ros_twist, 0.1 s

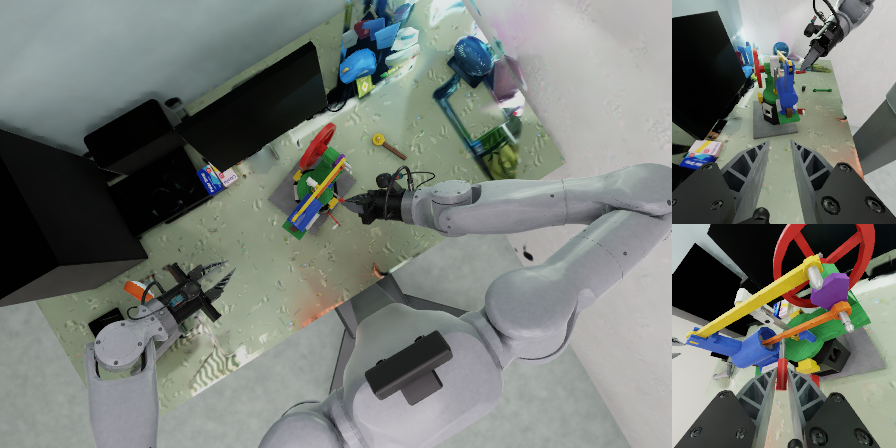R 313 -65 188, 51 66 -55, 19 -71 -68, 9. L 313 232 248, 17 -80 -58, -98 -21 1, 22. Camera 247 5 1154, 4 -2 -100, -50 -87 0

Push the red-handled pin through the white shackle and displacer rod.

right_twist: {linear: {x: 0.004, y: 0.006, z: 0.004}, angular: {x: 0.00, y: 0.00, z: 0.07}}
right_gripper: {position: 0.000}
left_twist: {linear: {x: 0.000, y: 0.000, z: 0.000}, angular: {x: 0.00, y: 0.00, z: 0.00}}
left_gripper: {position: 0.022}
